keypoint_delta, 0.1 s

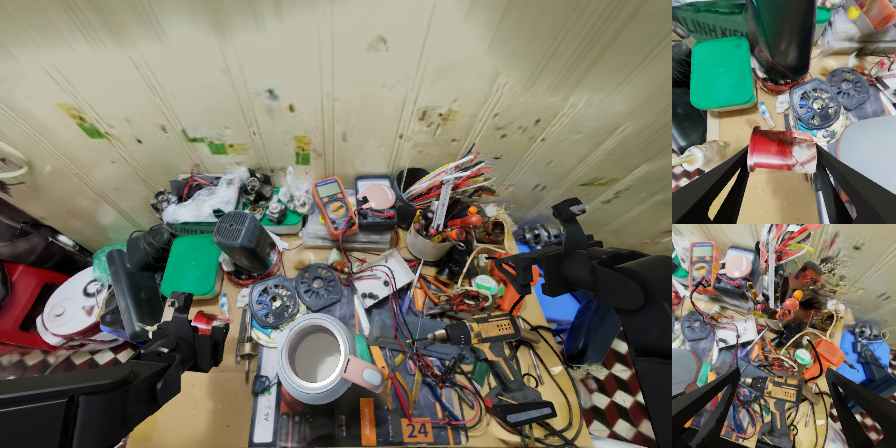R 343 450 193, -16 82 55, 96 1 27, 99. L -253 571 94, 8 81 58, 99 -2 -10, 67. Base. Camera 730, 0 86 50, 100 0 0

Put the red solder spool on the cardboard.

R500500500499500500499500500 L493509492456500506537497497 B500500500
